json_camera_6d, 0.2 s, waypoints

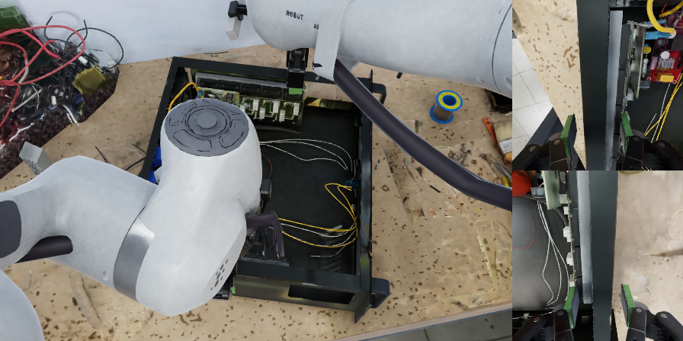R 70 -169 842, 1 48 88, 9 -88 47, 54. L -41 139 677, -1 52 86, 8 -85 51, 53. Camera 771, 0 -49 -87
{"right": {"position": [0.070, -0.169, 0.842], "rotation": [-0.996, -0.073, 0.052, 0.090, -0.876, 0.473], "gripper": 0.054}, "left": {"position": [-0.041, 0.139, 0.677], "rotation": [-0.997, -0.076, 0.033, 0.082, -0.853, 0.515], "gripper": 0.053}}

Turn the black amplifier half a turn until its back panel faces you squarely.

{"right": {"position": [0.070, -0.163, 0.851], "rotation": [-0.996, -0.075, 0.055, 0.092, -0.868, 0.488], "gripper": 0.054}, "left": {"position": [-0.039, 0.135, 0.674], "rotation": [-0.996, -0.076, 0.035, 0.083, -0.858, 0.507], "gripper": 0.054}}
